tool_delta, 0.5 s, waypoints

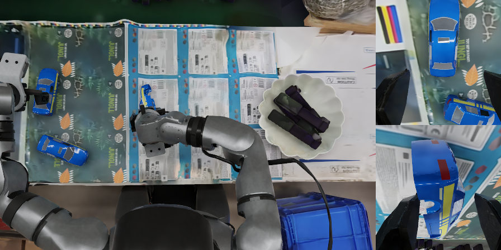R -65 838 127, -13 94 33, -97 -5 -24, 54. L -336 769 160, 1 97 23, 99 2 -11, 73. Camera 872, 5 99 12, 100 -5 0

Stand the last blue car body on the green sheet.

R500497510500500500458 L500500500500500500501
